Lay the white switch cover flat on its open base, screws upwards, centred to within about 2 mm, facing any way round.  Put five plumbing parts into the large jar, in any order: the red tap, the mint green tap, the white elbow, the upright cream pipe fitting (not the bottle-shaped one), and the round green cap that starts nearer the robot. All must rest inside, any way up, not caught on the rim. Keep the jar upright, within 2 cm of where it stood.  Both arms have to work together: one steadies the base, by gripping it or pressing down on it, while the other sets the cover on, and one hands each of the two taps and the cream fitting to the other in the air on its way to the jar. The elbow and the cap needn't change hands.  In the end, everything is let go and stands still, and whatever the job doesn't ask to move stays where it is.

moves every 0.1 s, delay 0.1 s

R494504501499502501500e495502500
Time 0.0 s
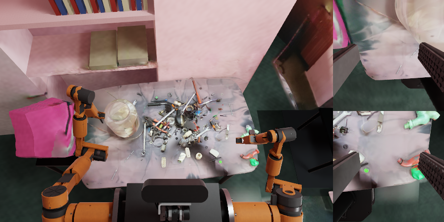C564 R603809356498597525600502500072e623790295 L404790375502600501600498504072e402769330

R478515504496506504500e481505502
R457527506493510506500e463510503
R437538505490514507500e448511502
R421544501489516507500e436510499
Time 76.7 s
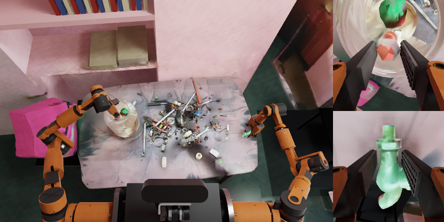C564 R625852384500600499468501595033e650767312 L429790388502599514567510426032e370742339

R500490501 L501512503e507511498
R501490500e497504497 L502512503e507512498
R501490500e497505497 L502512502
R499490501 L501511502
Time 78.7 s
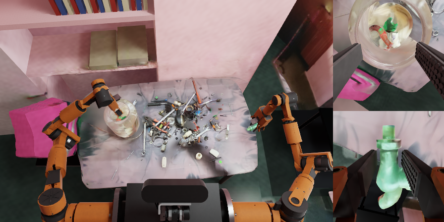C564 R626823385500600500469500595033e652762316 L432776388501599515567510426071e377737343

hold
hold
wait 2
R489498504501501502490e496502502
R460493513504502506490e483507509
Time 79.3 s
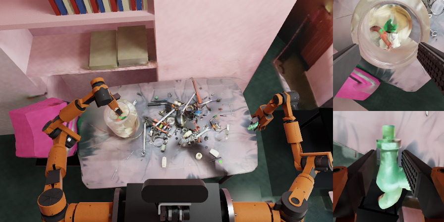C564 R625824385500600500469500595033e650762317 L432776388501599514566510426071e377736344

R422485522506505511490e465514517
R390476525507507517490e447518523
R367465521506508523490e433520522
R357454512503511527490e423519519
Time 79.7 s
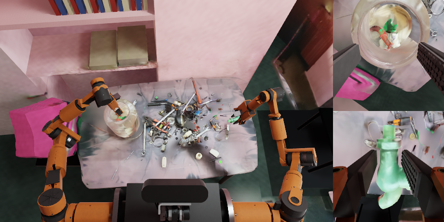C564 R581813395475596511483485597033e629768324 L432776388501599514567510426071e377736344

R357445501499512529490e417516513
R368439491496511530490e417512506
R386438484493510528490e423508499
R410444482491509525490e434503496
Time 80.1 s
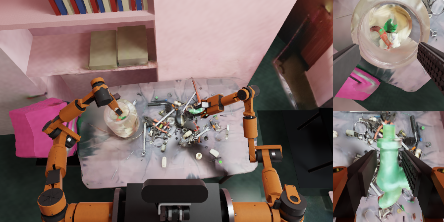C564 R531792393443581514506487599033e601774327 L432776388501599514567510426071e377736344

R436455484492506519490e450501494
R464474489494503511490e470499496
R486490496498501504490e489500498
R497498500
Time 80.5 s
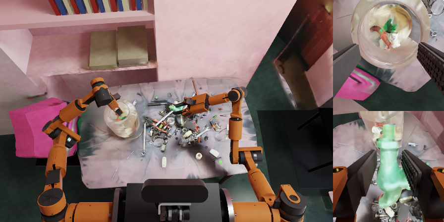C564 R507775388427567512516500599033e582774326 L432776388501599514567510426071e377737344

hold
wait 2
L515500503499496495500e508504501
L555497508495486482500e531514505
L600490511488476469500e558522507
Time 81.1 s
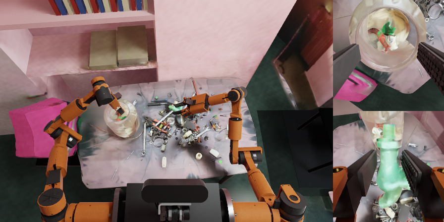C564 R507775388427567512516500599033e582774326 L442776390511599512575500433071e385739345

L626483507479471462500e576525504
L631476498472473461500e581523498
L611474491471479468500e571517493
L571480492480488480500e547508494
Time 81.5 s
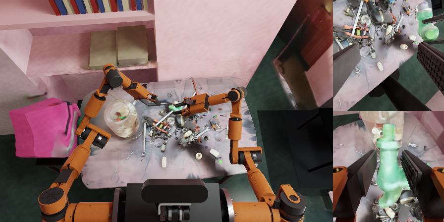C564 R507775388427567512516500599033e582774326 L494767391560580492577440479071e410747345

L528492496492496492500e519503497
L505498499
hold
hold
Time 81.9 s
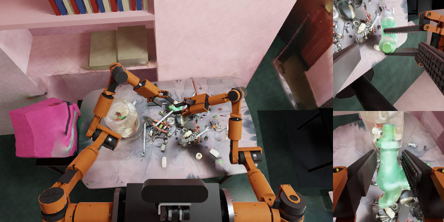C564 R507775388427567512516500599033e582774326 L501765390566574489573433487071e419749344

hold
L504504498500500500481
L508507496500500500481
L508509496500500500486
L507509497e491503500
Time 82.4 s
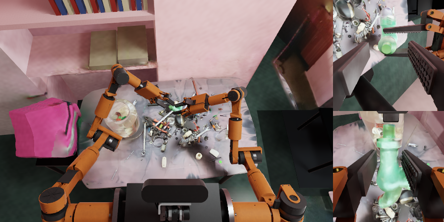C564 R507775388427567512516500599033e582774326 L503767389566574489573433487049e419751343

L506509497e488502501
L505509497
L504506498500500500460
L501502499500500500460
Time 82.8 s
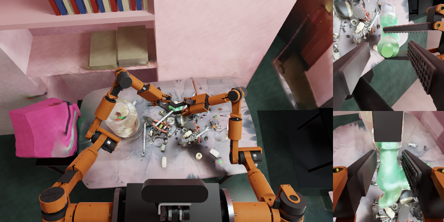C564 R507775388427567512516500599033e582774326 L505771388566574489573433487039e417752343

L500500500500500500461
L500500500500500500472
L500500500500500500472
L500499500500500500472
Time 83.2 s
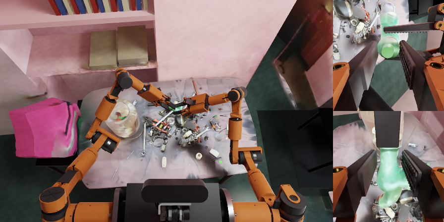C564 R507775388427567512516500599033e582774326 L505771388566574489573433487029e417752343

R500500500500500500514
R500500499500500500514
R500500500500500500513
R500500500500500500506
hold
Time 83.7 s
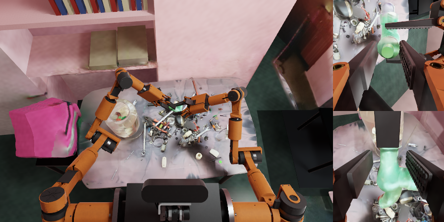C564 R507775388427567512516500599044e582774326 L505771388566574489573433487029e417752343

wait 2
R504490499 L500494500
R509479498 L499487500
R514466498 L499478500e491483509
R518456497 L500472500e490478512
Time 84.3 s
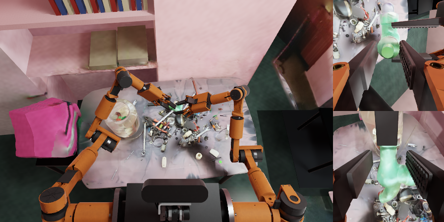C564 R511768387427567512517500599044e583770330 L506765387566574489573433488029e417749345

R520452497500500500528 L499471501
R520452497500500500528 L500471501
R511472499501500500520 L500483500
R502493501501500500505 L500495500
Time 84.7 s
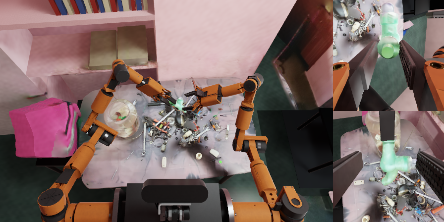C564 R518749386427566514517499599071e584761337 L505754388566574489573433487029e415742348

hold
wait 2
L486502500501500504490e492496502
L449507498503498516490e471485506
L405510497506495529490e449472509
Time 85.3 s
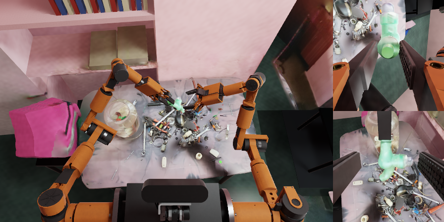C564 R518749386427567513517499599071e584760338 L496756387558581491580441488029e408737349

L372508496508492538490e434463506
L362500492509489539490e433459501
L378493490508489534490e442464495
L420491492505493522490e463475495
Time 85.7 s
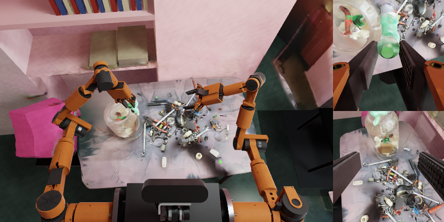C564 R518749386427567513517499599071e584760338 L442757383507600506600493498029e387725350

L469496497502498508490e485490497
L494499500
hold
hold
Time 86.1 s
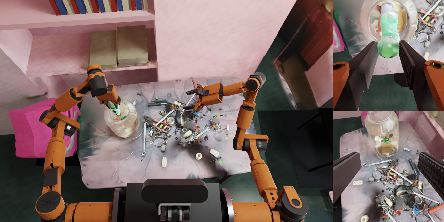C564 R518749386427567513517499599071e585761337 L434756382499600507600501499029e380720349

hold
R502515499498502497500e502506496
R509557495493507489500e505522485
R519606486487512479500e510540469
R531637470485515471500e514551455
R543650450485515466500e516555443
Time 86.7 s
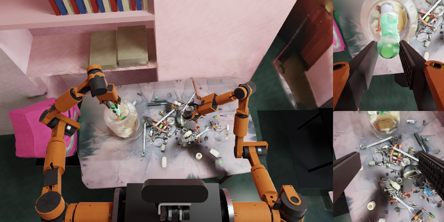C564 R526789380451586511534507594071e588774325 L434756382499600507600501499029e380720349

R549640434487512466500e517550438
R549616428491508470500e517541439
R541584436494504476500e514529448
R525548457496501485500e508516468
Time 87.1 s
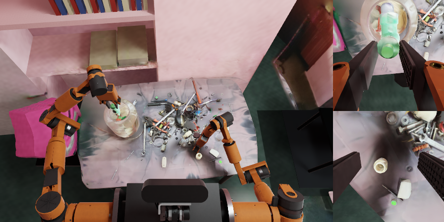C564 R546840351495600501549502587071e595791304 L434756382499600507600501499029e380720349

R508517483499500495500e503506487
R501503497
hold
hold
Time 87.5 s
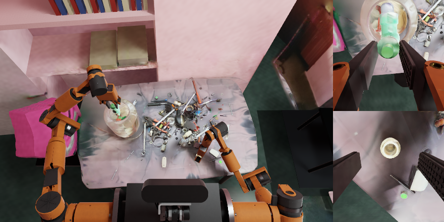C564 R548844347500600500549500587071e596794298 L434756382499600507600501499029e380720349

hold
R499504500500500500487 L499505500
R498509500499500500487 L498511501
R497510500499500500490 L498513501
R497509501 L499512501e509519499
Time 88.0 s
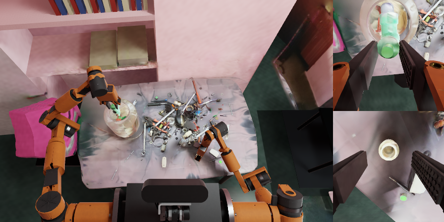C564 R548846348500600500549500587056e596795297 L433759382500600508600500499029e380723349

R500511501 L500512502e511520499
R503512501 L501512501
R502512500 L500511501
R501512500 L500512501
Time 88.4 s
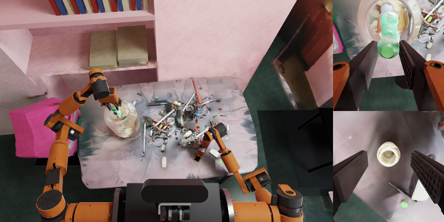C564 R548851349499600501549500587056e596795296 L433764383500600508600500499029e382729348

R500511500 L500512501e505513498
R500511499 L499512501e506514498
R500506499500500500460 L500512501
R500502500500500500460 L500512502
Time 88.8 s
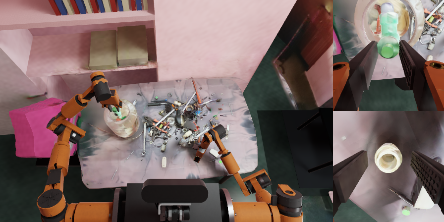C564 R548855348499600500549500587046e597796295 L433769383499600508600501499029e382734347

R500500500500500500460 L500512502
R500500500500500500468 L499512502
R500500500500500500468 L499512502
R500500500500500500468 L500512501500499501490
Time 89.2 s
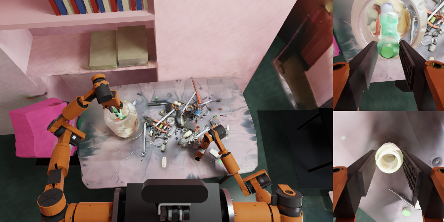C564 R548855349499600500549500587033e597796294 L433774384500600508600500499029e382737345

L500512501
L500512502
L499511502
L499511502
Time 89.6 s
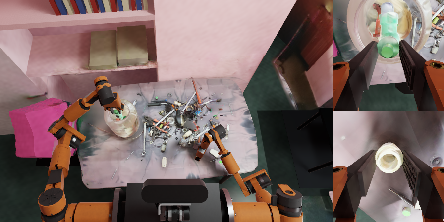C564 R548855349499600500549500587033e597796295 L433779385499600508600501500029e381740344

R499495501 L500511503
R497489501 L500511503
R497489500 L499512503
R499490500 L500512503
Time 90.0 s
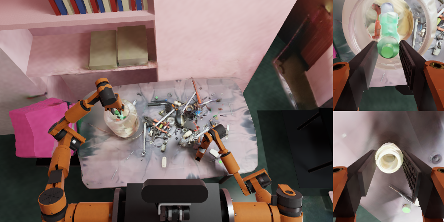C564 R548853348500600500549500587033e597795295 L433784386499600508600501500029e381742343

R500491500 L500511503
R500491501 L500511503
R500491500 L499512503
R499490500 L499512503
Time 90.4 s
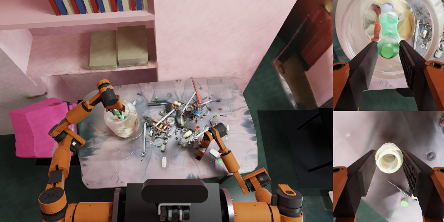C564 R548849348500600500549500587033e596795297 L433789388499600508600501500029e380744342

R499490500 L500511503
R499491500 L500511504501500500490
R500491500 L499511504
R500491500 L499511503502500500490
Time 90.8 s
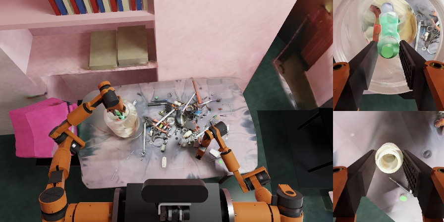C564 R548846348500600500549500587033e596794298 L433793389499600509600501500029e380746341

R500491500 L500511503
R499490500 L500512504
R499494500 L500507502501500500514
L500502500501500500513
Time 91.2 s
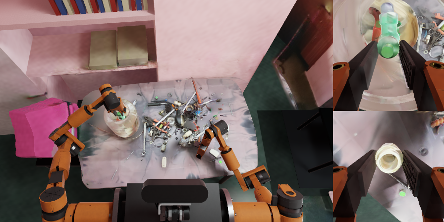C564 R548842348500600500549500587033e595794300 L433798391499599511600501500029e379748340

L500500500500500500512
L500500500500500500505
hold
hold
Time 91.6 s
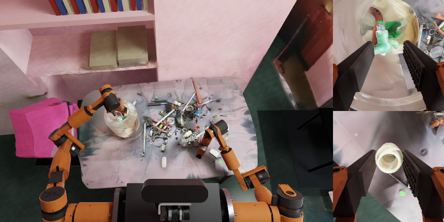C564 R548842348500600500549500587033e595793300 L433798391499599511600501499039e379749339

hold
R500494500 L501492500
R500488500 L502485499
R500476501 L502474498
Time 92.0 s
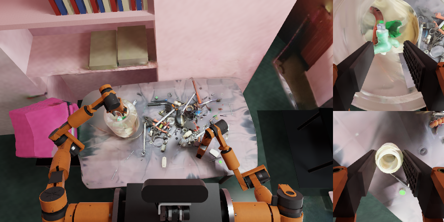C564 R548839348500600500549500587033e594792302 L433796390499599511600501499040e380747340

R500465501 L501465497
R500459501 L500459496500500499532
R500456500 L500455495500500500532
R499474501 L500474497500501500522
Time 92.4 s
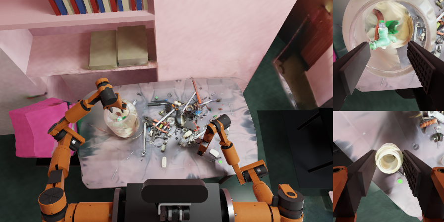C564 R548822348500600500550500587033e591789308 L433779388499599511600501500066e381741344

R500493501 L501493500500501500506
hold
hold
hold
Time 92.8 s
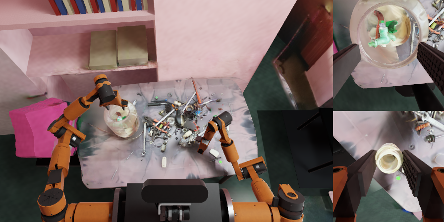C564 R548819349500600501549499587033e589786312 L434776388499599511600501499070e382737345

hold
R490495509501497505490e499498503
R464481532503491517490e494491512
R437457557507485531490e488483522
R423431571512483541490e485477527
R426410573516485544490e485475527
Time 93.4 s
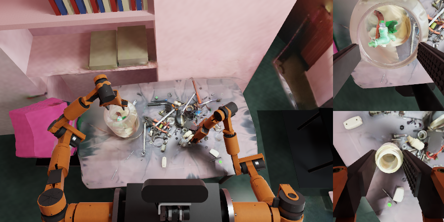C564 R524803370458591506528507596033e586781318 L434776388499599511600501499070e382737345

R443409561516489538490e487477523
R468435539510495524490e492484515
R489473515504499509490e497493506
R498495503
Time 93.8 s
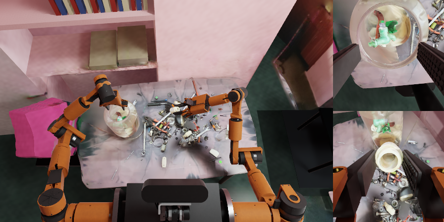C564 R508775388427567513517499599033e582775325 L434776388499599511600501499070e382738345

hold
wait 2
L516501502499501495500e508506500
L557501506497505484500e531517502
L602499507494509471500e557527501
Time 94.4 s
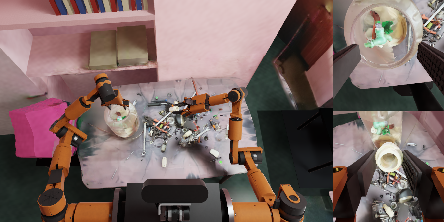C564 R508775388427567513517499599033e582774326 L444776390510599509599491496070e390741345

L629493503491511463500e574532496
L632484496490510461500e580529490
L611481490491508466500e570522486
L570487490493505478500e545513488
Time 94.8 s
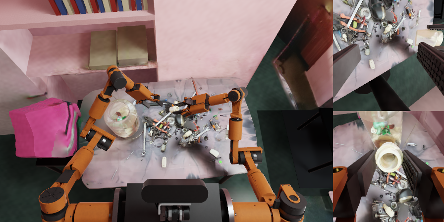C564 R508775388427567513517499599033e582774326 L497771390560580492579440486070e415751344

L527495495497501492500e518504495
L505499499
hold
hold
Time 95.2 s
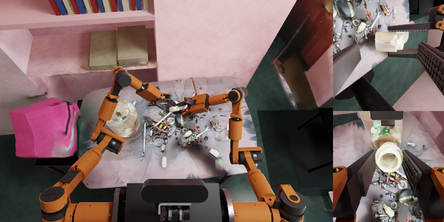C564 R508775388427567513517499599033e582774326 L503770389566575489574434487070e423754341

hold
L504504500500500500494
L508507499500500499494
L509508499500500499495
L507508499e488498503
L507508499e484497505
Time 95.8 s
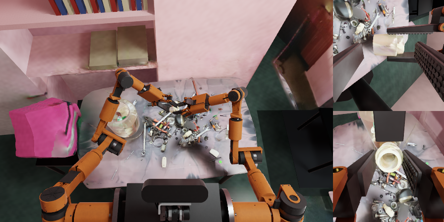C564 R508775388427567513517499599033e582774326 L506772388566574489573433487065e424755341

L506509500
L506507500
L507507499
L504505499500500500460e493497503
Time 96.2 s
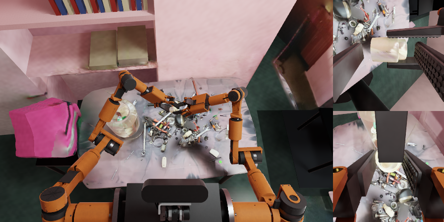C564 R508775388427567513517499599033e582774326 L509776388566574490573433488065e420755341

L501501500500500500460e492496504
L499500500500500501460
L500500500500500500460
L500500500500500500460
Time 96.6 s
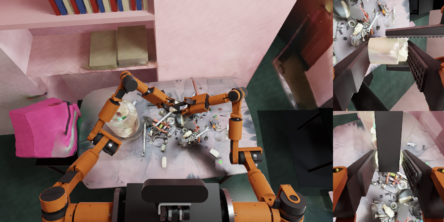C564 R508775388427567513517499599033e582774326 L510776388566574489573433487042e419754342

L500500500500500500460
R500500499500500500514
R500500500500500500514
R500500500500500500513
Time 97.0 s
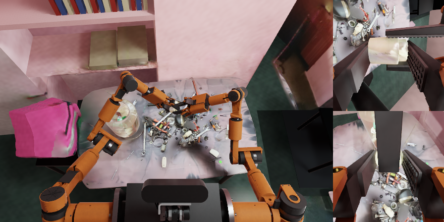C564 R508775388427567513517499599040e582774326 L510777388566574489573433487042e419754342

R500500500500500500506
hold
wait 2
R505489499 L499493500
R510479500 L499486500
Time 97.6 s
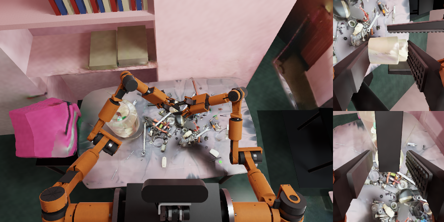C564 R508775387427567512517500599044e582773327 L510776388566574489573433487042e419753342

R514466499 L500478500
R518456497 L500472500e493479512
R520452497501500500528 L500470500e490476513
R520451497501500500528 L500470501
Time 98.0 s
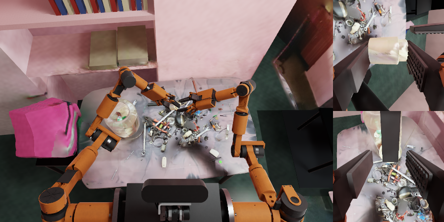C564 R515757386427567512517500599052e583766333 L509765388566574489573433488042e418748345

R511472499500500500520 L500483501
R502493501500500500505 L500495500
hold
hold
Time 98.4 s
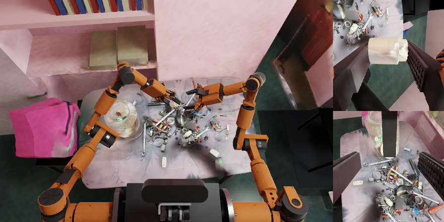C564 R518749386426566513517499599071e584760338 L510760388566574490573433487042e416743347

hold
L485507502501499505490e492499501
L443523506505497517490e472498502
L395535509509493530490e449496502
L364535508510489537490e436493499
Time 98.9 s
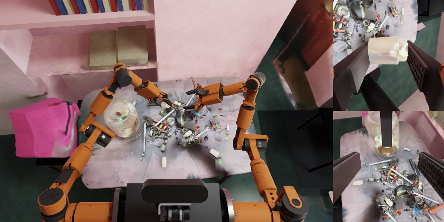C564 R518749386426566513517499599071e584760338 L493767389552585495584448487042e409743347

L354524503510488538490e433490495
L372511497509489533490e443488493
L419501496506492521490e464491494
L469499498502497508490e486496498
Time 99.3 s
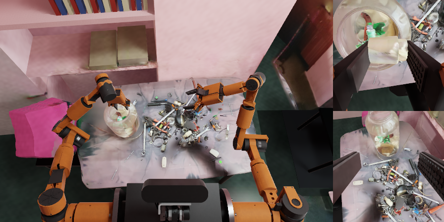C564 R518749386426566513517499599071e584760338 L435776389501599513600499500042e385739345

L494500500
hold
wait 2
R504510500498503499500e503506496
R515537501493509495500e510518488
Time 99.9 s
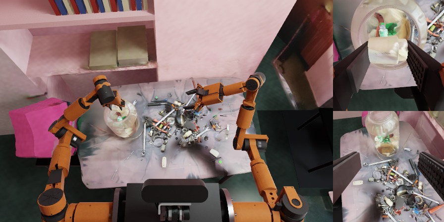C564 R518751386427567513518501598071e586763336 L434775389499599513600500500042e382738345

R530570500487517490500e519533476
R544598493482524486500e527544463
R557618479479529482500e533550450
R567626461479530479500e537550439
